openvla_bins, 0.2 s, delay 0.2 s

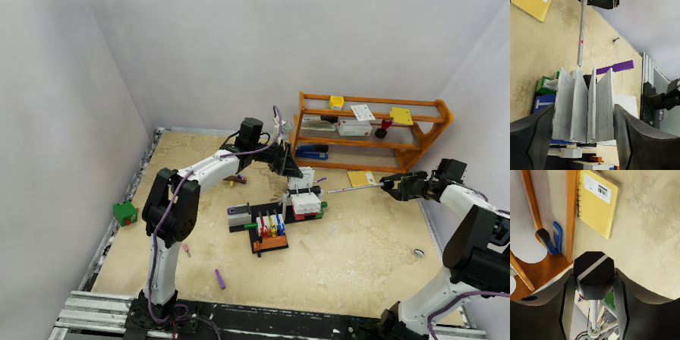R 473 48 874, -14 -12 98, 11 98 13, 38. L 133 1 791, 97 17 20, 16 23 -96, 59. Camera 819, 2 -62 -79

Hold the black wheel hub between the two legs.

128 128 128 128 128 128 68 128 128 129 128 128 128 130
